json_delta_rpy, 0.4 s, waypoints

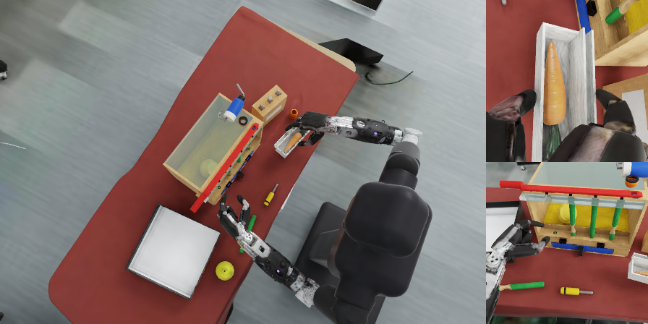R 327 -266 87, 52 42 -74, 85 -30 43, 64, tips 20 -5 141, 23 82 146, 4 36 87, -12 31 84, -31 30 83. L 432 44 141, 42 -91 -3, 89 40 23, 34, tips 14 16 140, 13 73 146, 15 37 84, 30 31 80, 47 27 75. Camera 324 192 1409, 10 -21 -97, -91 -42 0

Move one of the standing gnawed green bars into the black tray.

{"right": {"position": {"x": -11.0, "y": -112.9, "z": 5.4}, "rotation": {"roll": -0.2, "pitch": 0.6, "yaw": -8.1}, "grip": 0.17, "thumb": {"thumb_x": 0.0, "thumb_y": -0.3, "thumb_z": 0.0}, "index": {"index_x": 0.1, "index_y": 0.4, "index_z": 0.0}}, "left": {"position": {"x": 46.1, "y": -57.7, "z": -1.7}, "rotation": {"roll": -6.7, "pitch": 11.5, "yaw": -1.2}, "grip": 0.41, "thumb": {"thumb_x": 0.0, "thumb_y": 0.7, "thumb_z": -0.1}, "index": {"index_x": 0.0, "index_y": -0.1, "index_z": 0.0}}}
